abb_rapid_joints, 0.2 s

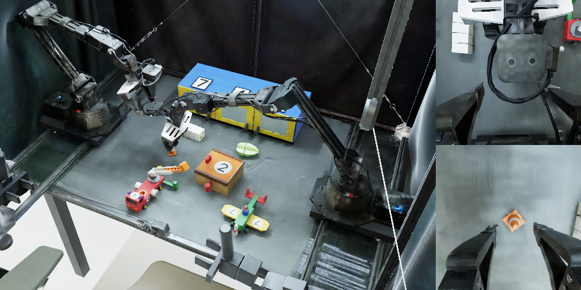R joints 0 41 -25 -1 53 1, -7 130 45, 1 33 -95, 100 1 1, 42. L joints -1 -35 48 1 52 -3, 2 218 169, 0 -42 -91, -100 -1 0, 67. Camera -963 -468 1076, 67 30 -68, 41 -91 0
T_ROB_R: MoveAbsJ [0.2,41.4,-24.5,-0.8,52.8,0.6], vmax, fine, tool0;
T_ROB_R: g_MoveTo 41.5;
T_ROB_L: MoveAbsJ [-1.0,-35.1,47.9,1.5,52.3,-3.1], vmax, fine, tool0;
T_ROB_L: g_MoveTo 67.2;

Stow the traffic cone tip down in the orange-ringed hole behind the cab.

T_ROB_R: MoveAbsJ [0.3,43.6,-25.4,-0.8,52.3,0.7], vmax, fine, tool0;
T_ROB_R: g_MoveTo 40.3;
